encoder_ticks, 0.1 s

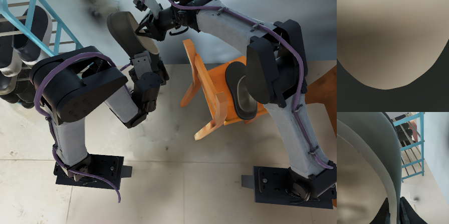R joints 37 147 126 -18 -48 -16, 430 172 561, -4 90 -43, 96 -8 -26, 8. L joints -41 121 29 71 -44 -29, 366 142 477, 96 8 -27, 14 -97 21, 70. Camera 3 3 1079, 29 10 -95, 8 -99 -8
2470,3724,3478,1839,1503,1871,8,1576,3430,2373,2853,1547,1722,70

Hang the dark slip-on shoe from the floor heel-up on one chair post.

2470,3724,3478,1839,1503,1871,0,1576,3430,2373,2853,1547,1722,30
